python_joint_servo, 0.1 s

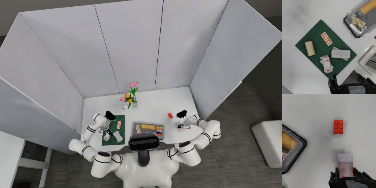R joints 26 68 -151 -70 -96 -35 175, 306 -381 64, 16 7 -98, 37 -93 0, 43. L joints -31 -84 101 103 120 108 -172, 276 280 217, -1 0 -100, -73 -68 0, 61. Camera -110 15 1469, 50 -3 -86, -11 -99 -2
right.servo_j([0.454, 1.181, -2.637, -1.228, -1.673, -0.617, 3.053])
right.gripper.move(0.043)
left.servo_j([-0.547, -1.459, 1.762, 1.799, 2.100, 1.894, -3.007])
left.gripper.move(0.061)

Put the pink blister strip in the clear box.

right.servo_j([0.529, 1.171, -2.672, -1.415, -1.876, -0.657, 3.444])
right.gripper.move(0.038)
